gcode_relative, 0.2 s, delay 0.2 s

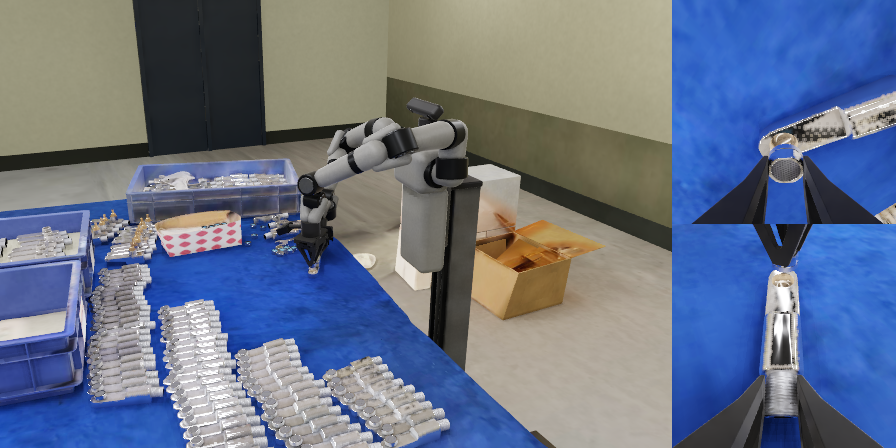R 355 -21 24, 33 80 -50, 92 -38 0, 21. L 404 84 51, -4 -8 -100, -71 -70 9, 23. Camera 908 1703 787, -32 -88 -34, -94 34 0

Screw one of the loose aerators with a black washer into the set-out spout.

T1 G91 G1 X0.0 Y0.0 Z0.0 A0.0 B0.0 C0.0 S0.0
T2 G91 G1 X-1.4 Y1.0 Z-7.5 A-0.1 B0.2 C0.1 S15.5
